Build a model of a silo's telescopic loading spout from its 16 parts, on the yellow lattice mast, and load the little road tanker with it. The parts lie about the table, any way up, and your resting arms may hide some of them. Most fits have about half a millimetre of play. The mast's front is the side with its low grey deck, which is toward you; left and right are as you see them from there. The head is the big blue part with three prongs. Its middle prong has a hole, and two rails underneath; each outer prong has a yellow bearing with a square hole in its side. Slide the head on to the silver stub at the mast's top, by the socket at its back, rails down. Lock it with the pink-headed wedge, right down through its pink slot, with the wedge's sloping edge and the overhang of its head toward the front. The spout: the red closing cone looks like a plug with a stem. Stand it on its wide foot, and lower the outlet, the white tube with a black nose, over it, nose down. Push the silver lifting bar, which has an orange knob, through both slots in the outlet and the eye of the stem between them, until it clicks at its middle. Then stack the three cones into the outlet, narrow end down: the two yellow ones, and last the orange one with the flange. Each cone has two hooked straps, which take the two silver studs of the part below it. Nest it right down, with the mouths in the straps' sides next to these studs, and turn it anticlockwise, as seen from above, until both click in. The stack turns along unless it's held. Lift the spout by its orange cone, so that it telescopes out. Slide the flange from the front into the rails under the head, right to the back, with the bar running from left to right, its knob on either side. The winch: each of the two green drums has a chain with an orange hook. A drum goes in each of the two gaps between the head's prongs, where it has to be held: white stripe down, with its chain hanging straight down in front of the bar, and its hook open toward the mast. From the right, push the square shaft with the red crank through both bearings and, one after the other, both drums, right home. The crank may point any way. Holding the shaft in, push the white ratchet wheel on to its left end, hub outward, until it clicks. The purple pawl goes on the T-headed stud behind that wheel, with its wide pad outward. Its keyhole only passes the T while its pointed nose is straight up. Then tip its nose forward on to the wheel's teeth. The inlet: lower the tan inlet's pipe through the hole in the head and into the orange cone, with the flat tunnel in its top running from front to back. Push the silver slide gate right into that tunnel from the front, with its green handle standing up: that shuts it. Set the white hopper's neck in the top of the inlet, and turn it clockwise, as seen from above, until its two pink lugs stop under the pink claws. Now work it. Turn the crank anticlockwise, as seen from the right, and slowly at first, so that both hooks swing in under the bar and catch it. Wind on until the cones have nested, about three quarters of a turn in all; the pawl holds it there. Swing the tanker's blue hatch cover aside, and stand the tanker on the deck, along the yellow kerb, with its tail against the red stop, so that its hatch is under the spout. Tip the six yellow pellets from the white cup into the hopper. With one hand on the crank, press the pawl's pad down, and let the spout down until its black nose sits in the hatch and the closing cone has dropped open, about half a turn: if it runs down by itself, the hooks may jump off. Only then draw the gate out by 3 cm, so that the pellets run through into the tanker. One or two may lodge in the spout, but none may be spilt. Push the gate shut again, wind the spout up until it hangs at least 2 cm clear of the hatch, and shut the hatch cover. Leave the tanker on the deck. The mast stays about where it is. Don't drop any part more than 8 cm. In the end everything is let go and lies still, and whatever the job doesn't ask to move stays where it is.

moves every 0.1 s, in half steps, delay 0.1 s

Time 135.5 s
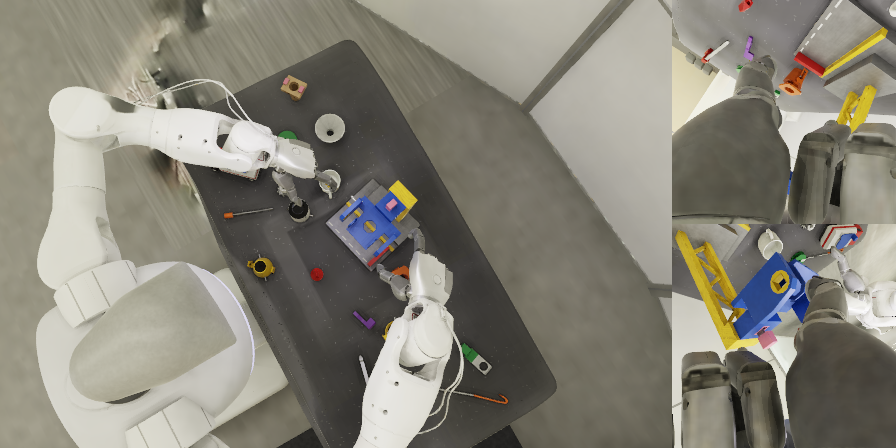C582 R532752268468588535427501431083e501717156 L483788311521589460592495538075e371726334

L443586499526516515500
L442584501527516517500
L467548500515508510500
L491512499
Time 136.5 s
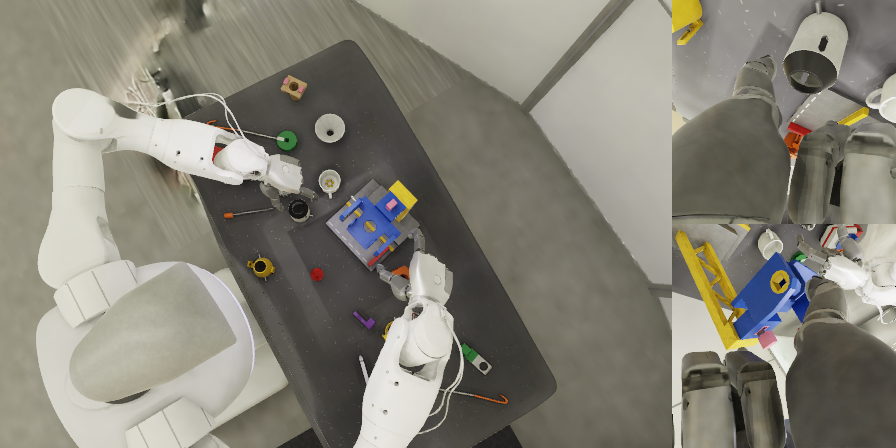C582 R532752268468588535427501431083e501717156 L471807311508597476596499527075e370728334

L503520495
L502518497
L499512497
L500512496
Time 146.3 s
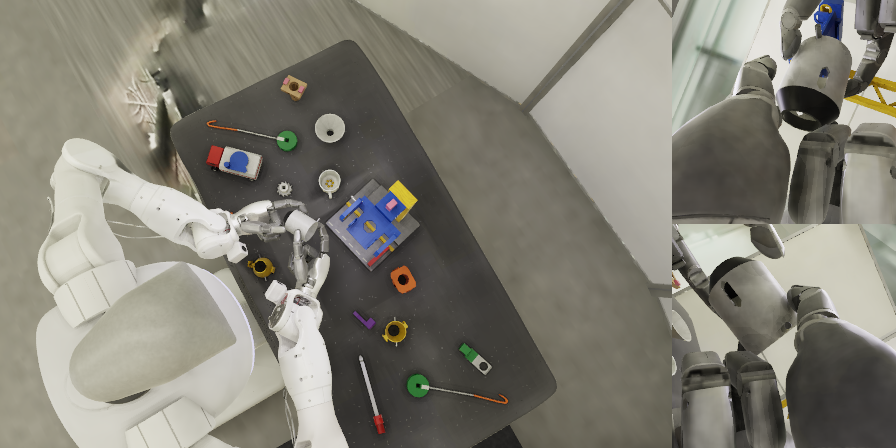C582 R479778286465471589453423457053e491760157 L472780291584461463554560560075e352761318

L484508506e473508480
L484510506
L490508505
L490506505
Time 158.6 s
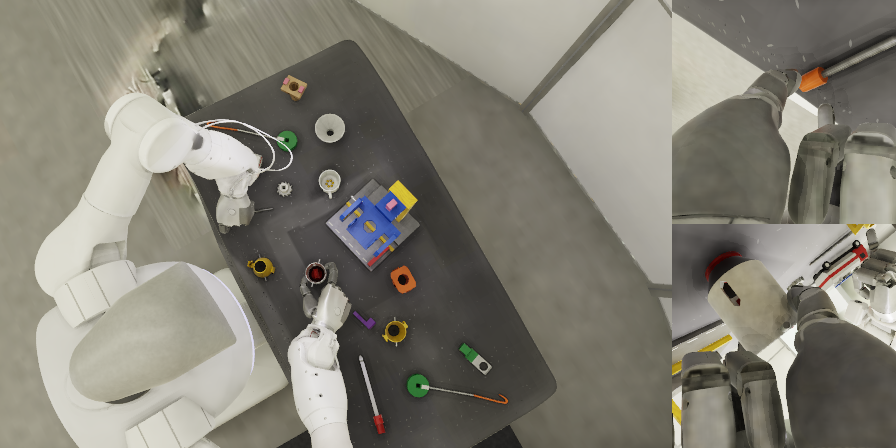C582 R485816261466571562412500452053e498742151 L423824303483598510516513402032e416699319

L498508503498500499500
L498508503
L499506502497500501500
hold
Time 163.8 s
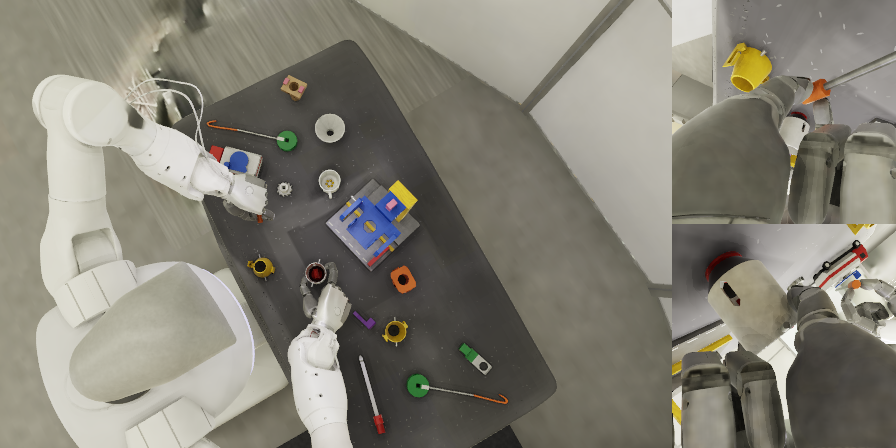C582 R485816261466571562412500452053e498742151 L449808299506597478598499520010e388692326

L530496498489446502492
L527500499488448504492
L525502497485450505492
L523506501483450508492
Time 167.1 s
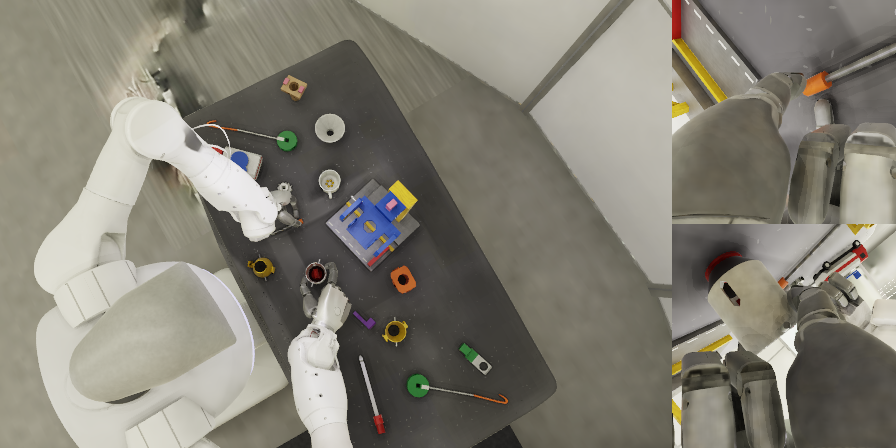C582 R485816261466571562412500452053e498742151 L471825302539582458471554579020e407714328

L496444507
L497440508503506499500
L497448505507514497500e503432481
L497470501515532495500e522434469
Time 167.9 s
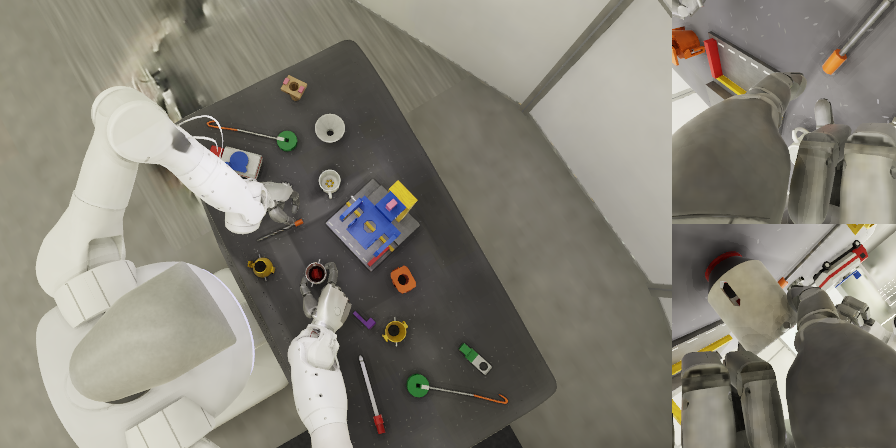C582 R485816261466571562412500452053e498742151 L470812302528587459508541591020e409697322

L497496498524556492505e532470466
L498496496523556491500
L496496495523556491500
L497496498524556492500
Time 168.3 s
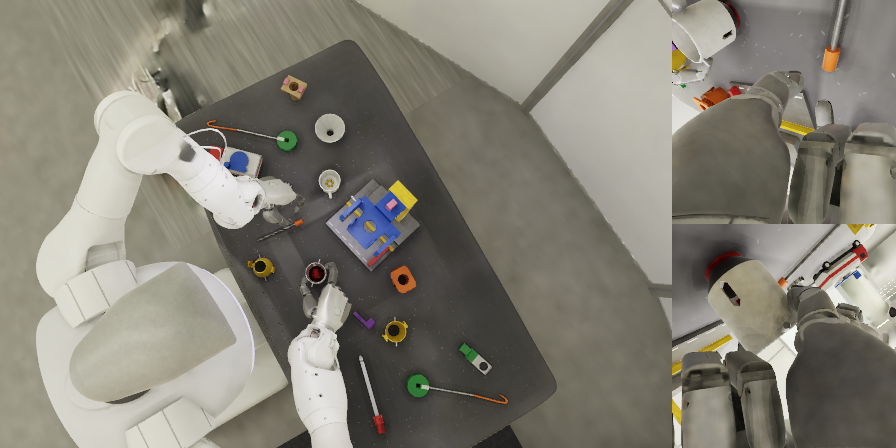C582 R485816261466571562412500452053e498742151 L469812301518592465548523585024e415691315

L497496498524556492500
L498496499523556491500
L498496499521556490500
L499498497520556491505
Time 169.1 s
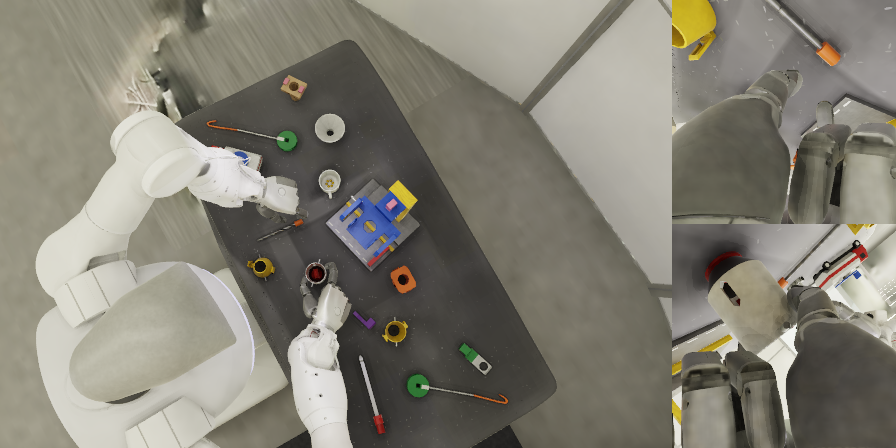C582 R485816261466571562412500452053e498742151 L469811300507598483598497521028e424689305

L503506499510554495500
L504506500509556497500e501516510
L504506500508556498500e495516518
L503506502508554498500
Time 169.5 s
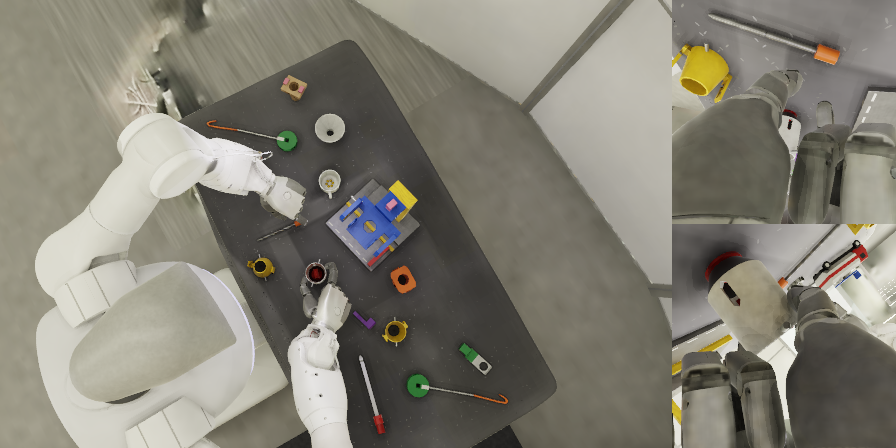C582 R485816261466571562412500452053e498742151 L469812300504599489598494479028e426692306

L503508499509556497500
L503508499509556497500e501518513
L503508499511556498500e494520520
L503506502509554497500
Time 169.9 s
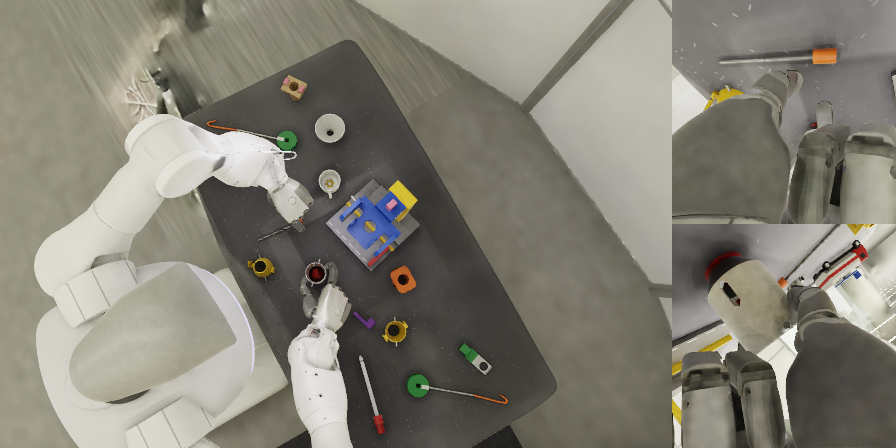C582 R485816261466571562412500452053e498742151 L470814300502600495580495440028e427696306

L504506500508556498500
L503506499508556498500
L504506498508556498500e500520512
L504504498506532499500e490514520
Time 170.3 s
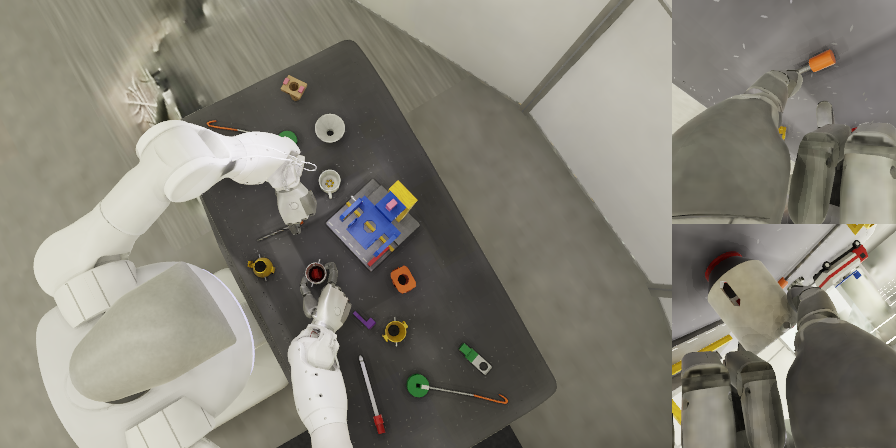C582 R485816261466571562412500452053e498742151 L470815300503600500549499413028e430699306

hold
hold
hold
L498508499
L499516497
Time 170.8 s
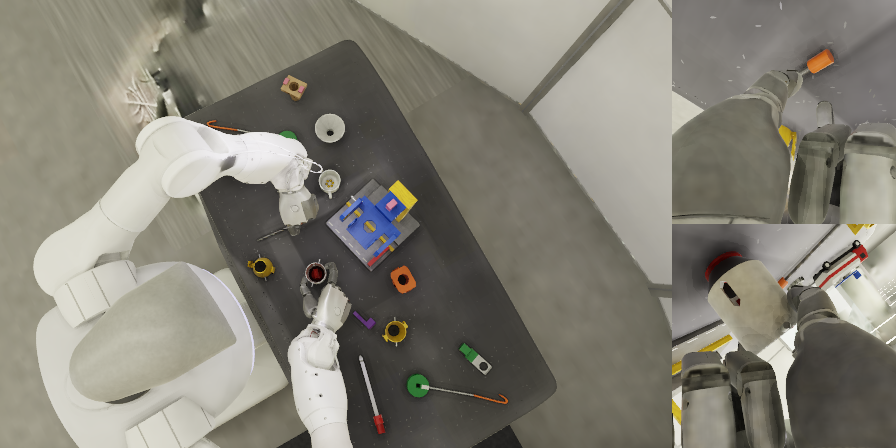C582 R485816261466571562412500452053e498742151 L470815300503600502541500409028e428701308

L499518497e488520523
L499516497e482520529
L500514500
L501512498
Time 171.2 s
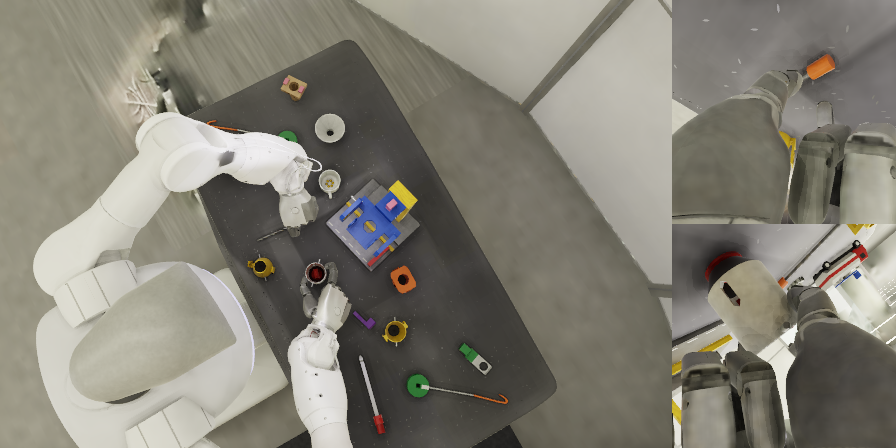C582 R485816261466571562412500452053e498742151 L470819299503600502541500409028e427704311

L501510498
L501508498500502500500e487514516
L498508499e485514519
L497510501
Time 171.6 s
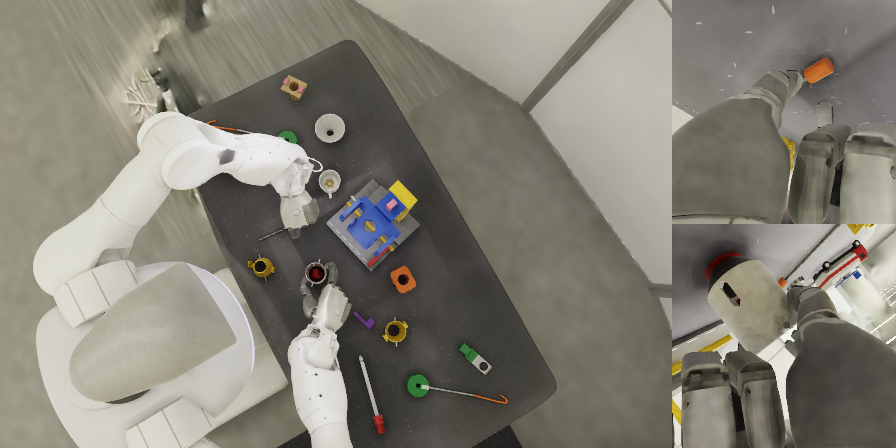C582 R485816261466571562412500452053e498742151 L470821299503600502540500409028e426707313

L501508498
L501508498
L500508500
L500508500e491510511
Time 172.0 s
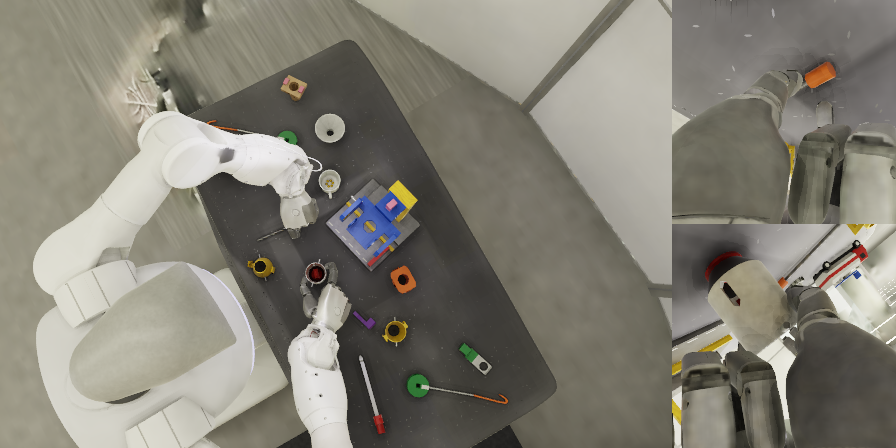C582 R485816261466571562412500452053e498742151 L470823299503600502541500409028e426708314

L501506498e491510511
L498508499
L500508500502502501500
L500508500
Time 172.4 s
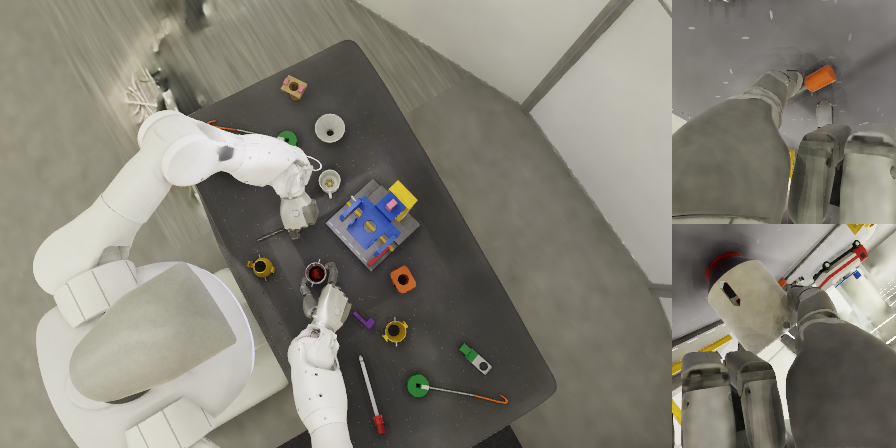C582 R485816261466571562412500452053e498742151 L470824298503600502540501409028e425710315

L499506497
L501506498
Le493508507
Le492504509
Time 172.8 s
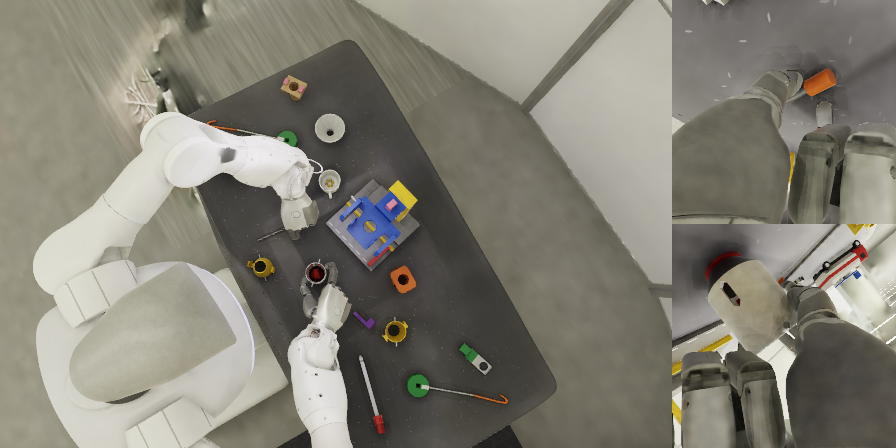C582 R485816261466571562412500452053e498742151 L470825298503600502540501408028e426711315

hold
hold
hold
L500504500500500500496
L500506500
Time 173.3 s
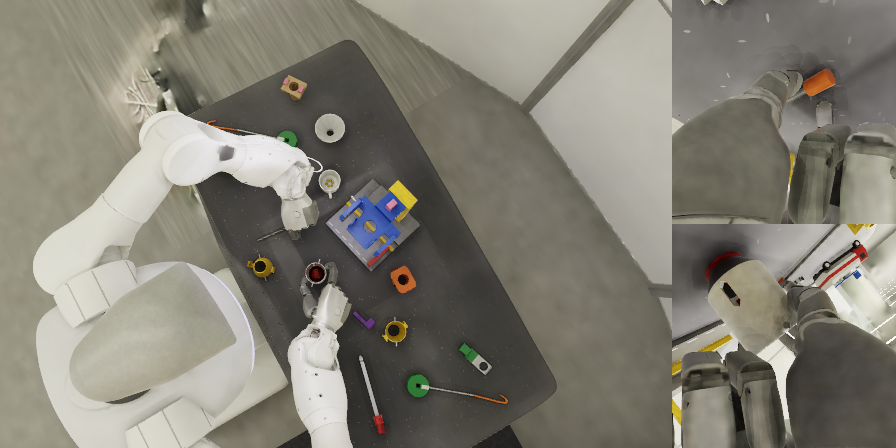C582 R485816261466571562412500452053e498742151 L470826298503600502540501408028e425712316

L500506500
L500506500
L501508498
L501508498
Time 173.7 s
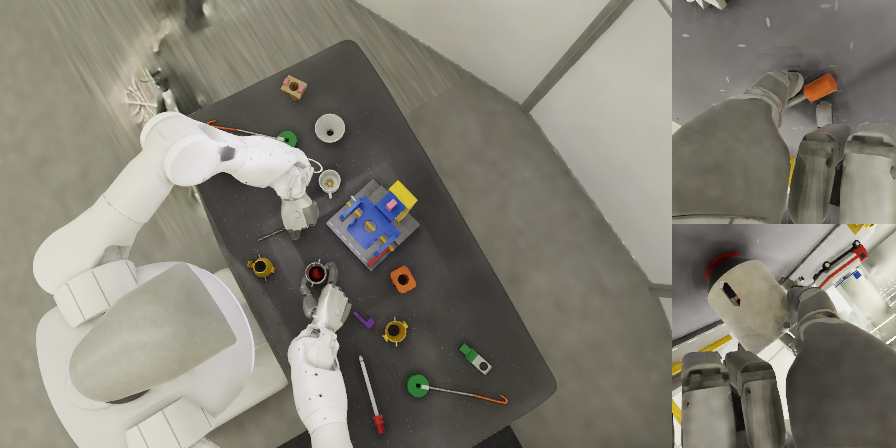C582 R485816261466571562412500452053e498742151 L470827299502600503540501408027e425713316

hold
hold
hold
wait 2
L500500500500500500474
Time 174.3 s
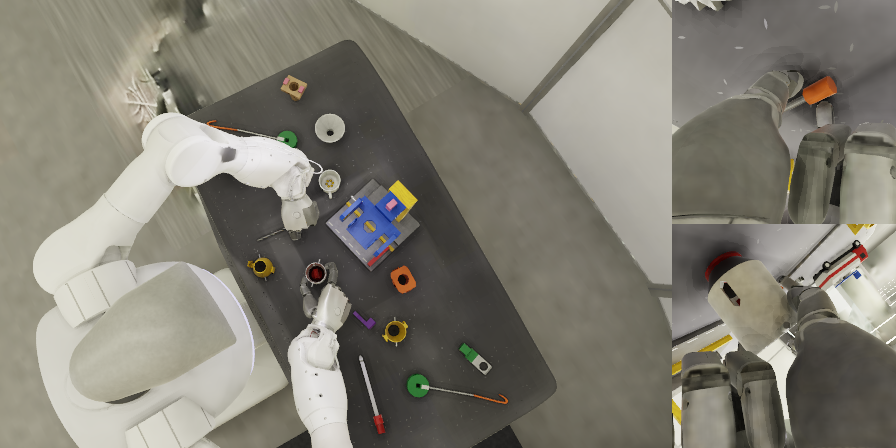C582 R485816261466571562412500452053e498742151 L470828298503600502540501408027e425714316

L500500500500500500474
L500500500500500500491
L500500500500500500491
L500500500500500500491
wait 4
L500472500
L500446500
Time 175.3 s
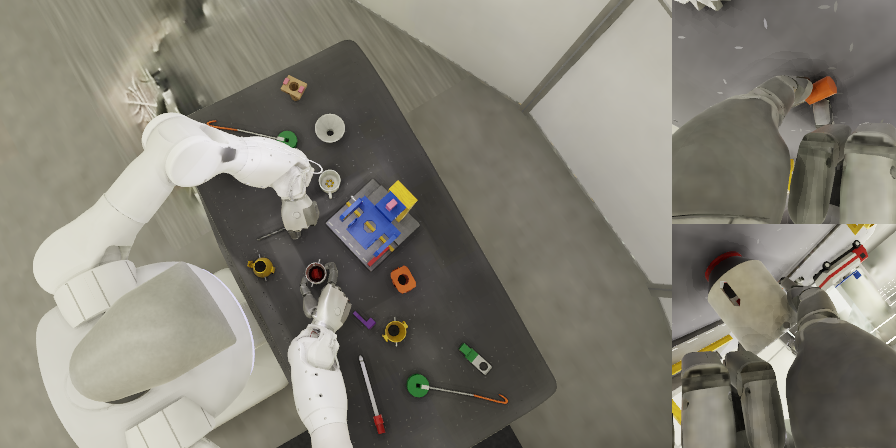C582 R485816261466571562412500452053e498742151 L470827298503600502540501408011e425713316

L505460503503474507491
L507484504504450512491
L507494504505442515491
L508496505506438516491
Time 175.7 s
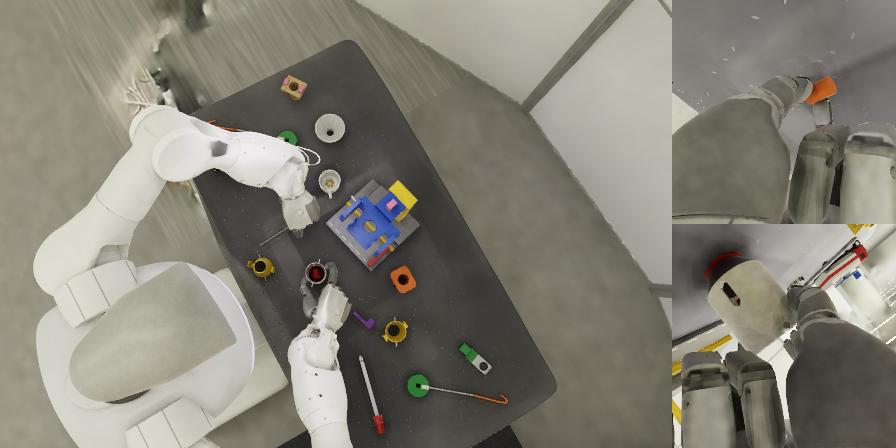C582 R485816261466571562412500452053e498742151 L472820298496600504560506421011e422706316

L508498505506438516491
L508500503506438516491
L508500503506438516491
L508498503506438516491
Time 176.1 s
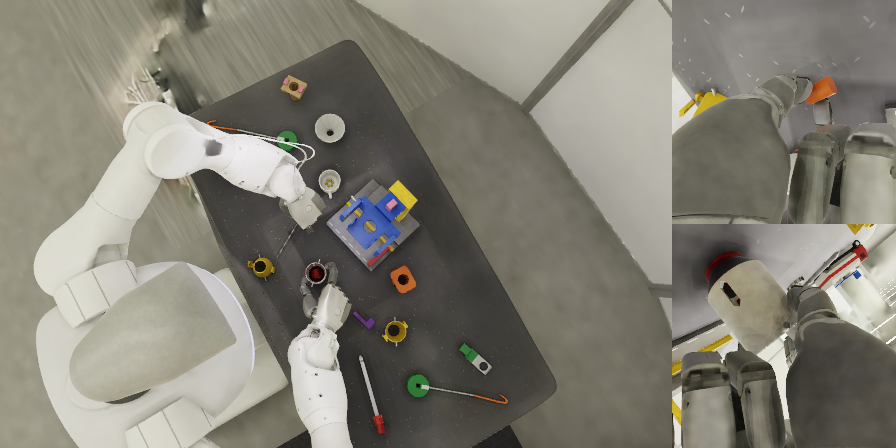C582 R485816261466571562412500452053e498742151 L474820299482598503589518457011e421703317

L508498503506440516491
L508500503506440516491
L508500503506438516491
L508498503504438517491
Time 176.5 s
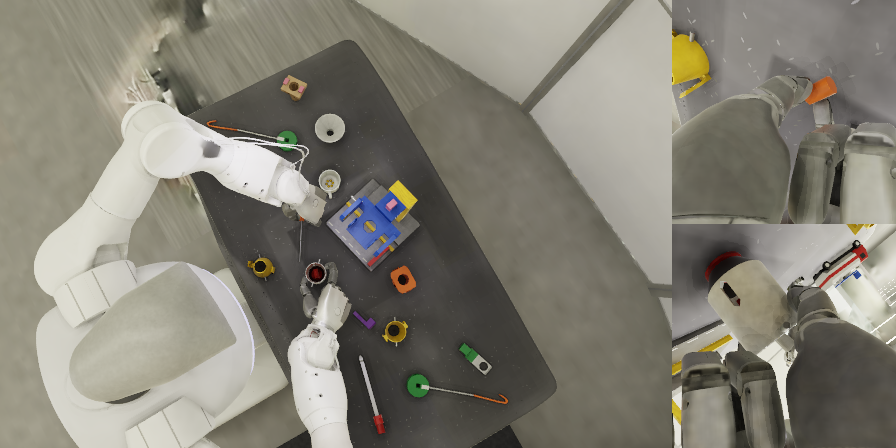C582 R485816261466571562412500452053e498742151 L476820300470595497595530503011e420702317

L503500499501466510491
L498500499501494503491
hold
hold
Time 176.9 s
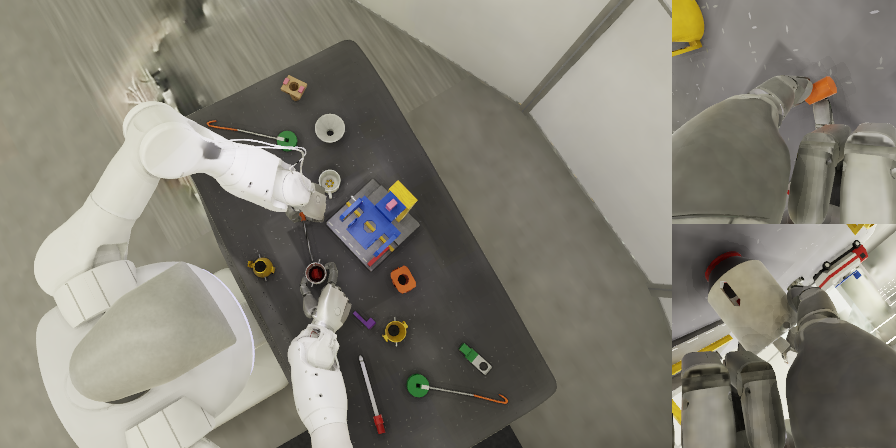C582 R485816261466571562412500452053e498742151 L476820300466594491591535522011e420702317

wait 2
L501502498
L503502495501498498491
L503502492
L503500492
L503500492
L503500492
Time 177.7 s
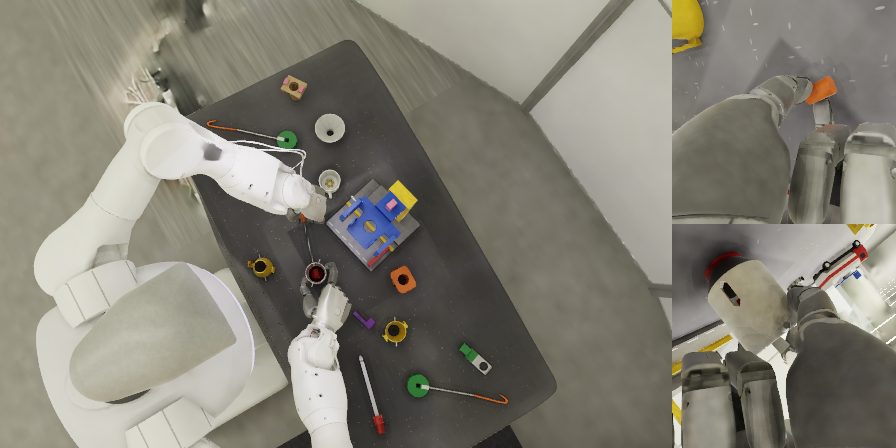C582 R485816261466571562412500452053e498742151 L477820299467594492591534523011e421702316

L503500492
L503500492
L503500492
L503500492
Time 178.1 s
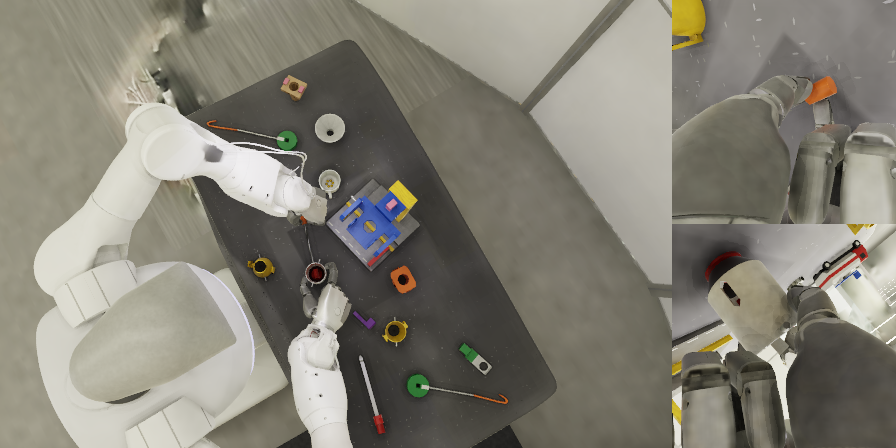C582 R485816261466571562412500452053e498742151 L477820298467594492591534523011e421702316

L501500491
L501500491
L503500492
L503500492
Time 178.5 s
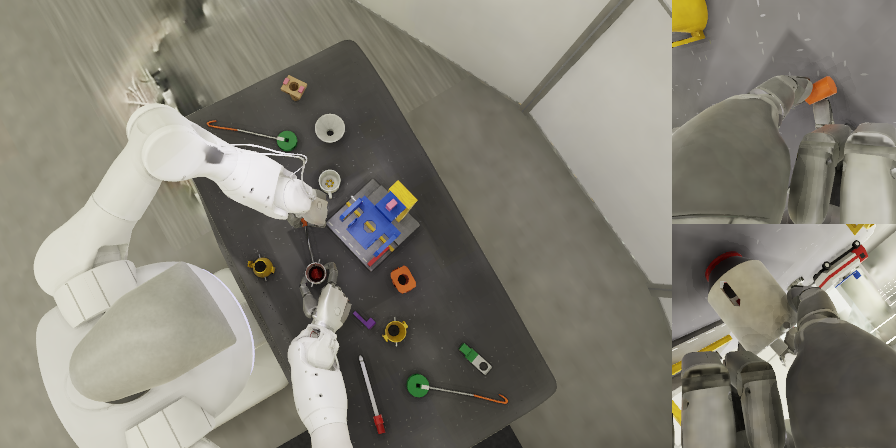C582 R485816261466571562412500452053e498742151 L478820296467594492591534523011e422702315

L501502491
L501502491
L503500492
L503500492
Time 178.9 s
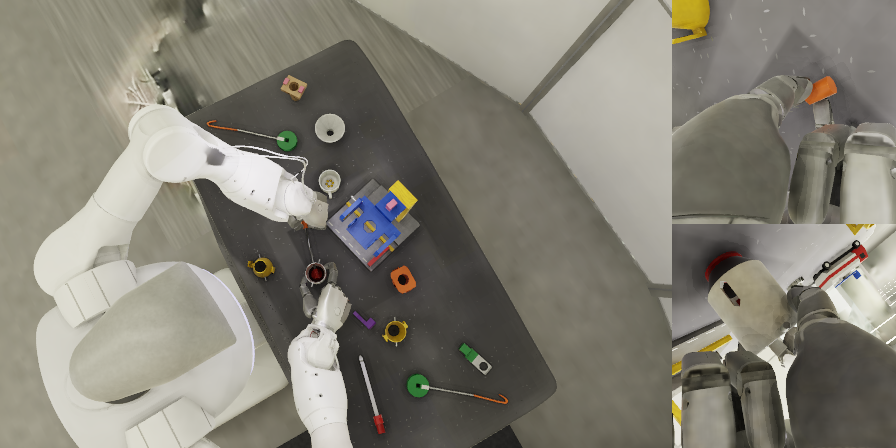C582 R485816261466571562412500452053e498742151 L478820295467594492591534523011e422703315

L501500491
L501500491
L503500492
L503500492
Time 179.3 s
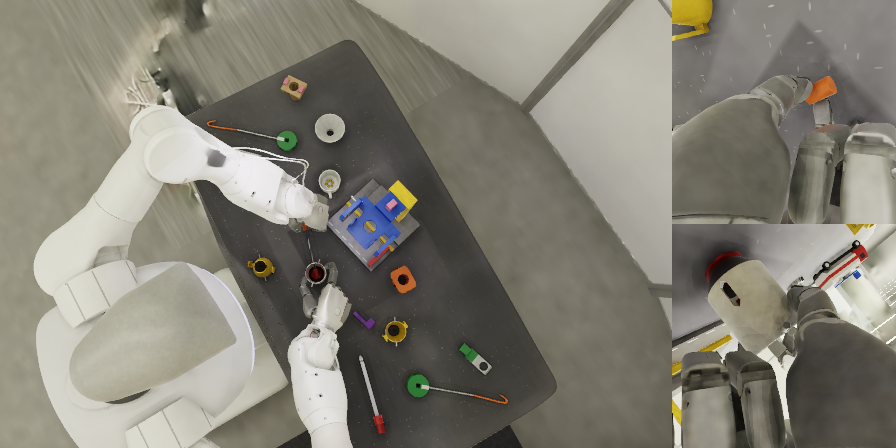C582 R485816261466571562412500452053e498742151 L478820293467594492591534523011e423703314

L501500491
L501500491
L503500492
L503500492
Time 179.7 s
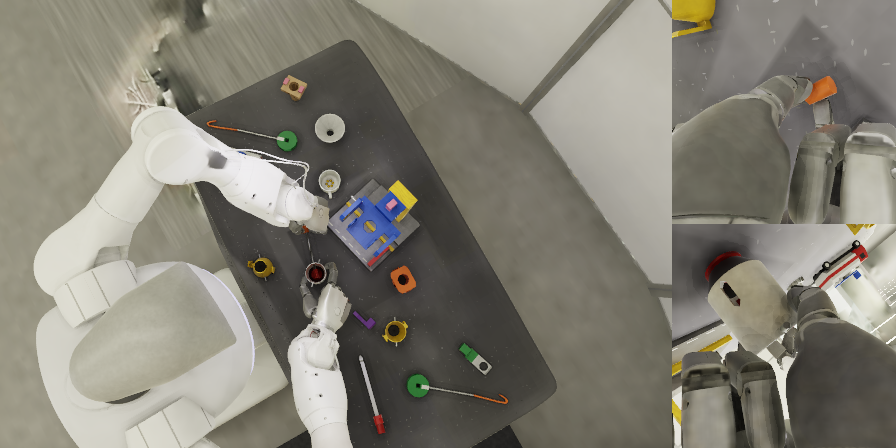C582 R485816261466571562412500452053e498742151 L479820292467594492591534523011e424703314

L503500492
L501500491
L501500491
L502500494
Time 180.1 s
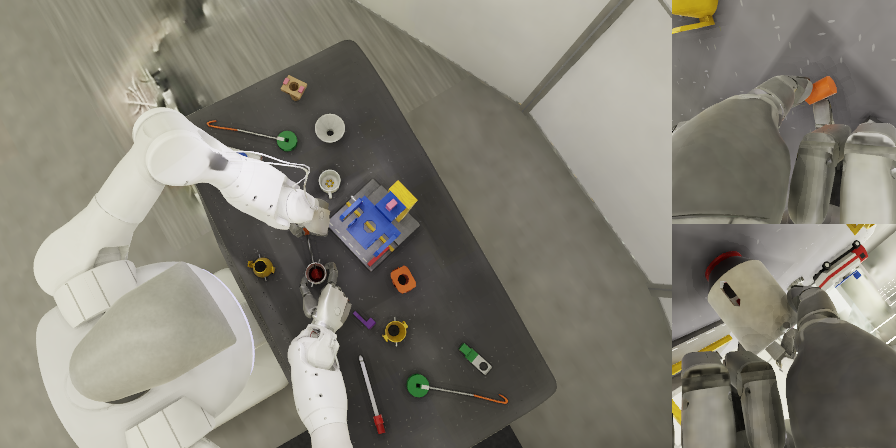C582 R485816261466571562412500452053e498742151 L479820290467594492591534523011e424703313

L503500492
L501500491
L501500491
L503500492
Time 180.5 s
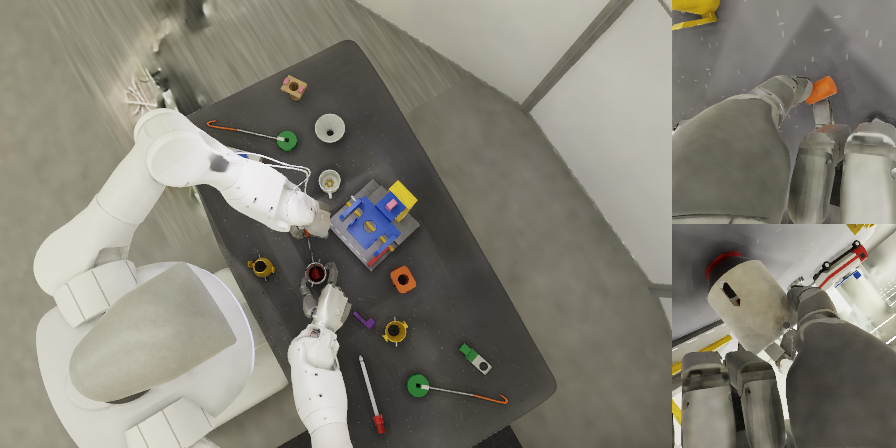C582 R485816261466571562412500452053e498742151 L479820289467594492591534523011e425703313

L501500491
L501500491
L503500492
L501500491
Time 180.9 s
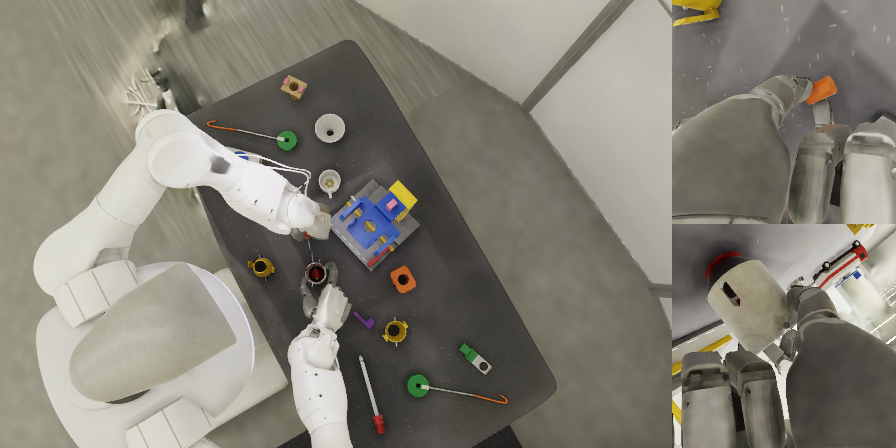C582 R485816261466571562412500452053e498742151 L480820288467594492591534523011e425703313

L501500491
L503500492
L503500492
L501500491
